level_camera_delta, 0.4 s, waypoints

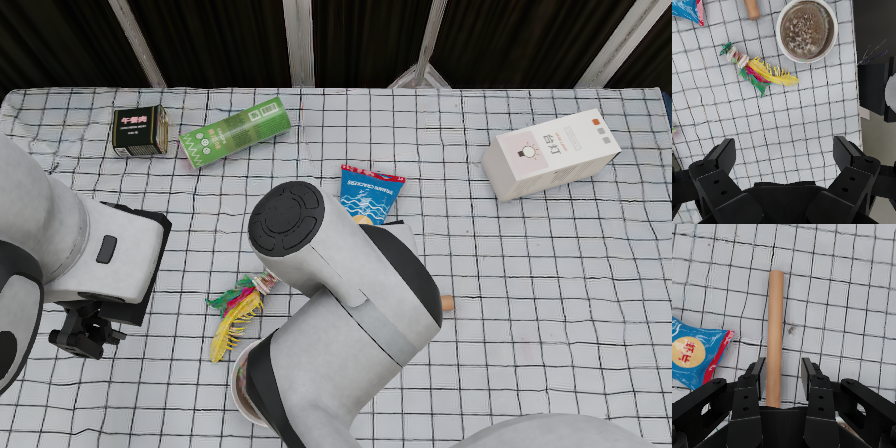R 55 680 149, 28 96 1, 12 -2 -99, 32. L -221 533 123, 1 100 0, -17 0 -99, 85. Camera 849, 1 93 36, 100 -1 0

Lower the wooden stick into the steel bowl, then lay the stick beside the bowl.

R508579515505501483524
